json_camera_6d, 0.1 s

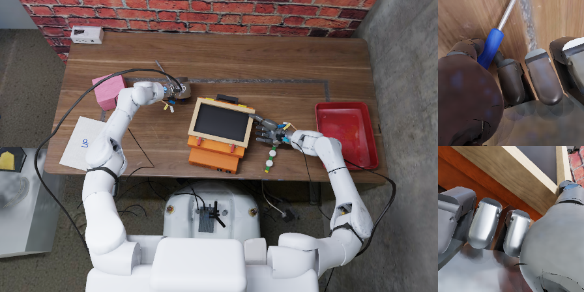R 131 -107 1307, -92 -38 11, 0 -28 -96, 65, tips -27 -119 250, -26 -198 252, -3 -137 150, 18 -140 143, 34 -152 127. L -179 -232 1436, -26 -7 96, 83 -53 18, 14, tips -42 154 234, -42 177 235, -19 146 142, 0 150 132, 19 159 122. Camera 1306, 1 -32 -95
{"right": {"position": [0.131, -0.107, 1.307], "rotation": [-0.395, 0.881, -0.261, 0.005, -0.282, -0.959], "gripper": 0.065, "thumb": [-0.027, -0.119, 0.250], "index": [-0.026, -0.198, 0.252], "middle": [-0.003, -0.137, 0.150], "ring": [0.018, -0.140, 0.143], "little": [0.034, -0.152, 0.127]}, "left": {"position": [-0.179, -0.232, 1.436], "rotation": [-0.500, -0.843, -0.197, 0.827, -0.532, 0.179], "gripper": 0.014, "thumb": [-0.042, 0.154, 0.234], "index": [-0.042, 0.177, 0.235], "middle": [-0.019, 0.146, 0.142], "ring": [0.000, 0.150, 0.132], "little": [0.019, 0.159, 0.122]}}

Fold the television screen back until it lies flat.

{"right": {"position": [0.131, -0.109, 1.319], "rotation": [-0.395, 0.863, -0.316, 0.014, -0.338, -0.941], "gripper": 0.066, "thumb": [-0.027, -0.120, 0.250], "index": [-0.026, -0.198, 0.252], "middle": [-0.003, -0.137, 0.150], "ring": [0.018, -0.140, 0.143], "little": [0.034, -0.152, 0.127]}, "left": {"position": [-0.179, -0.229, 1.441], "rotation": [-0.497, -0.845, -0.197, 0.827, -0.530, 0.187], "gripper": 0.034, "thumb": [-0.042, 0.154, 0.234], "index": [-0.042, 0.176, 0.235], "middle": [-0.019, 0.146, 0.142], "ring": [0.000, 0.150, 0.132], "little": [0.019, 0.159, 0.122]}}
